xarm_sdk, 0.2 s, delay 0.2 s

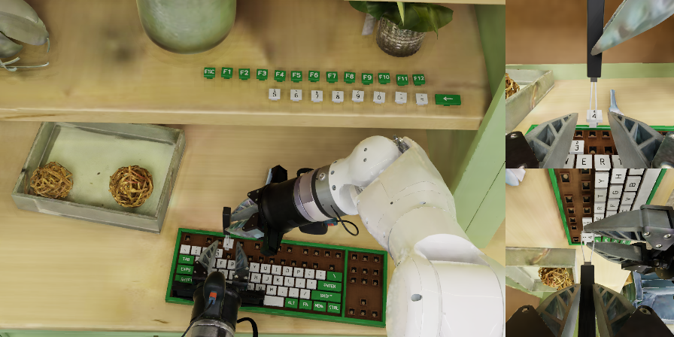R 564 2 146, 10 72 -68, -99 13 0, 15. L 553 8 65, 98 -12 -17, -12 -99 1, 31. Camera 9 -17 1196, 53 -1 -85, 0 -100 2
right.set_servo_cartesian([564.0, 2.1, 145.6, 179.9, 47.0, -97.8])
right.set_gripper_position(143)
left.set_servo_cartesian([553.1, 8.1, 64.7, 177.1, -80.0, -4.0])
left.set_gripper_position(309)

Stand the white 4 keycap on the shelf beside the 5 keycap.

right.set_servo_cartesian([564.1, 2.2, 145.8, 179.9, 47.0, -97.8])
right.set_gripper_position(0)
left.set_servo_cartesian([553.0, 7.4, 65.7, 176.7, -80.0, -3.5])
left.set_gripper_position(0)
